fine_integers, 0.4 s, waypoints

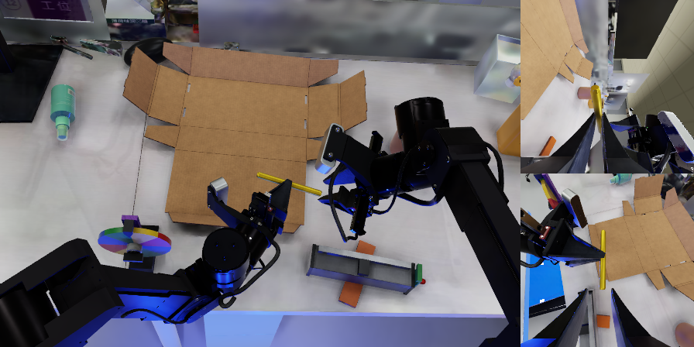R 379 -138 180, 15 63 -77, 97 -24 -1, 32. L 389 -73 158, 88 -47 0, 0 0 100, 10. Camera -4 -1 857, 51 -3 -86, 6 -100 7
37888,-13774,17983,-20552,-16015,-7385,3153,38943,-7327,15807,14025,8425,8326,970

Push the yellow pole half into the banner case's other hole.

38829,-11789,15799,-20639,-16080,-7559,3028,38951,-7336,15834,14010,8432,8318,0
